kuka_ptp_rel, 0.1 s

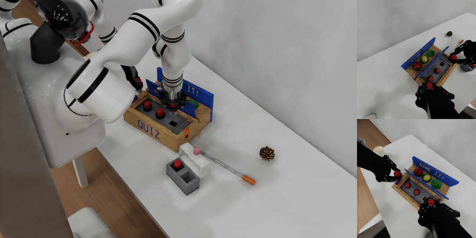R joints 114 83 -31 96 13 -2 -45, 357 -23 151, 25 29 -92, 73 -68 -2, 32. L joints -60 -63 157 116 125 49 -235, 335 145 155, 30 -21 -93, -58 -81 -1, 32. Camera -260 -773 1032, 46 55 -70, 76 -65 0

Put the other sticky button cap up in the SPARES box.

R: PTP_REL {A1 0.28, A2 -1.70, A3 -0.59, A4 2.21, A5 1.21, A6 0.08, A7 0.91}
R: GRIP(0.0)
L: PTP_REL {A1 0.47, A2 -0.20, A3 -0.49, A4 0.00, A5 -0.01, A6 0.35, A7 0.25}
L: GRIP(0.0)
